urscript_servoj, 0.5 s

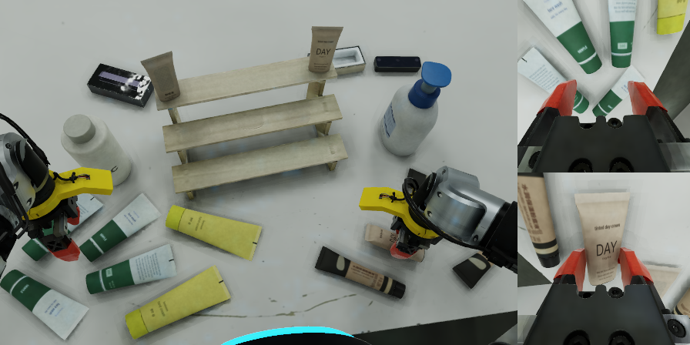R joints -62 -78 67 -17 37 66 55, 212 -219 22, -13 7 -99, 87 -47 -14, 32. L joints -113 71 -123 21 -34 17 -86, 263 261 91, -25 -4 -97, -95 -19 25, 56. Camera 83 20 639, 41 -5 -91, -12 -99 0
servoj([-1.0897, -1.3545, 1.1687, -0.3043, 0.6437, 1.1495, 0.9542]) # right
rq_move(160) # right
servoj([-1.9725, 1.2422, -2.1438, 0.3696, -0.5986, 0.2958, -1.5074]) # left
rq_move(91) # left

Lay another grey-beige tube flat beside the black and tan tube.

servoj([-1.0716, -1.3524, 1.1614, -0.2852, 0.6470, 1.1459, 0.9397]) # right
rq_move(110) # right
rq_move(92) # left
